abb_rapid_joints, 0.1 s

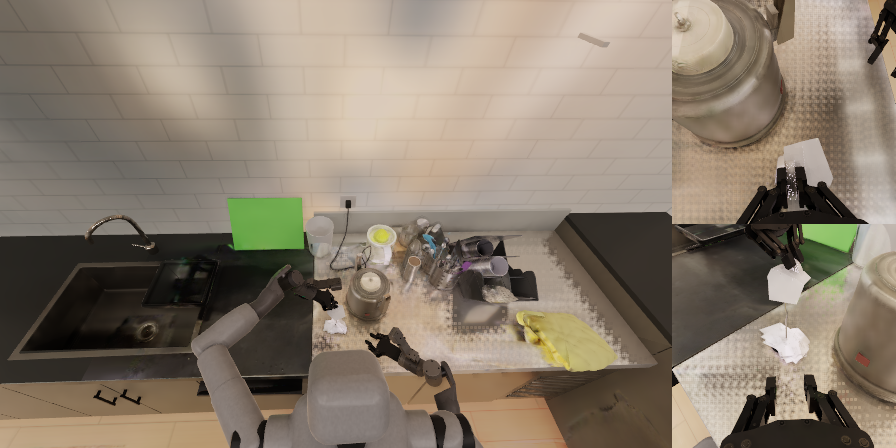R joints -32 29 6 -126 15 18 39, 344 -117 138, 60 72 -34, 77 -64 0, 27. L joints -80 37 86 -81 -45 29 -56, 478 17 169, 1 -67 -74, -100 -1 0, 9. Camera -90 47 1247, 69 -3 -72, -3 -100 2
T_ROB_R: MoveAbsJ [-31.8,29.0,5.7,-125.7,15.0,18.4,39.2], vmax, fine, tool0;
T_ROB_R: g_MoveTo 26.9;
T_ROB_L: MoveAbsJ [-80.0,36.9,85.8,-80.6,-44.6,29.0,-55.6], vmax, fine, tool0;
T_ROB_L: g_MoveTo 8.6;

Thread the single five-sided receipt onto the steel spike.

T_ROB_R: g_MoveTo 27.3;
T_ROB_L: MoveAbsJ [-79.8,36.9,85.8,-81.1,-44.8,29.3,-55.0], vmax, fine, tool0;
T_ROB_L: g_MoveTo 0.0;
